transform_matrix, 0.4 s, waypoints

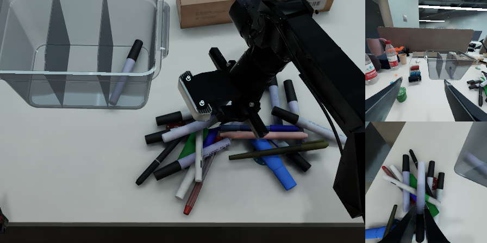R 394 -54 53, -23 45 -86, 90 43 -1, 15. L 250 300 178, 100 -1 -1, -1 -100 0, 88. Camera 0 1 847, 44 -1 -90, 2 -100 2
right matrix: -0.368 0.901 -0.228 0.394 0.780 0.433 0.451 -0.054 0.505 -0.012 -0.863 0.053; gripper: 0.015
left matrix: 0.011 -0.011 1.000 0.250 0.000 -1.000 -0.011 0.300 1.000 0.000 -0.011 0.178; gripper: 0.088

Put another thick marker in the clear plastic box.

right matrix: -0.371 0.901 -0.225 0.396 0.779 0.434 0.453 -0.058 0.506 -0.007 -0.863 0.083; gripper: 0.002
